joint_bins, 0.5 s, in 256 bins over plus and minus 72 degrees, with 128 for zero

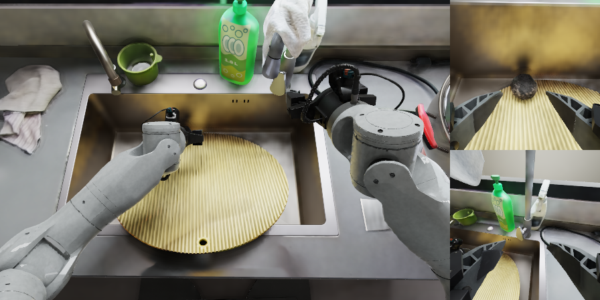R joints -74 -37 79 -135 103 53 -63, 468 -204 393, 81 12 -58, 15 -99 1, 79. L joints 58 -66 -38 -86 -84 38 59, 522 100 103, 54 -1 -84, 0 -100 0, 79. Camera 98 -30 922, 42 0 -91, 0 -100 0

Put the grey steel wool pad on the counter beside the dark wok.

128 128 128 128 128 128 128 255 120 118 136 159 139 120 106 255
